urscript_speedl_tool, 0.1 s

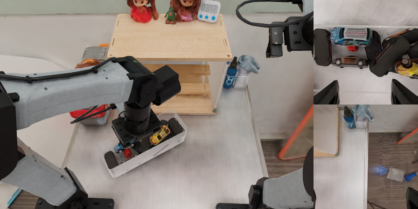R 290 342 416, 2 88 47, 100 -1 -3, 98. L -65 555 328, -11 99 9, 85 5 53, 57. Camera 661, -1 78 63, 100 2 0

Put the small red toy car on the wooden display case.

speedl(in_tool([0.000, 0.000, 0.000, 0.00, 0.00, 0.00]), a=5) # right
rq_move(0) # right
speedl(in_tool([-0.003, -0.037, 0.014, -0.02, 0.03, 0.04]), a=5) # left
rq_move(125) # left
